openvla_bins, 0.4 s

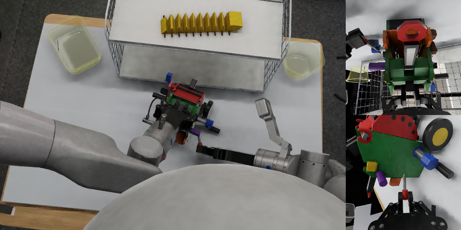R 73 83 996, -87 -15 47, 47 9 88, 9. L 17 -15 943, 28 -39 88, -92 -37 13, 14. Camera 1021, 0 -32 -95

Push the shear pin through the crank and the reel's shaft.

126 124 130 99 130 177 0 128 128 128 128 128 128 0
